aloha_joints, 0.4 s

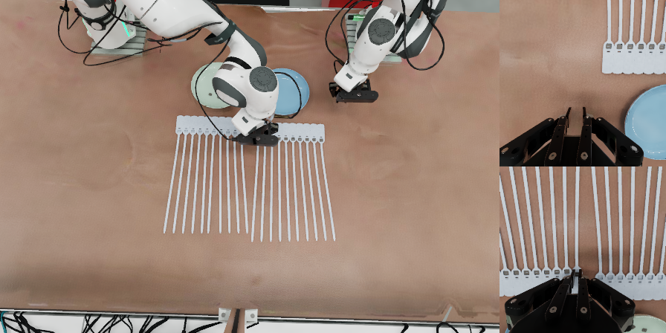R joints 42 49 15 -84 -16 132 65, 418 54 29, -1 0 -100, -5 -100 0, 12. L joints -20 -1 -12 -169 -4 167 -29, 269 359 41, -1 0 -100, -1 -100 0, 27. Camera 860 20 1022, -31 1 -95, -2 100 1
[-0.340, -0.009, -0.217, -2.952, -0.071, 2.914, -0.500, 0.31, 0.734, 0.863, 0.258, -1.468, -0.277, 2.296, 1.129, 0.13]

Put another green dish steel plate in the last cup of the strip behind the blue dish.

[-0.340, -0.009, -0.217, -2.952, -0.071, 2.914, -0.500, 0.30, 0.737, 0.875, 0.257, -1.453, -0.270, 2.291, 1.112, 0.13]
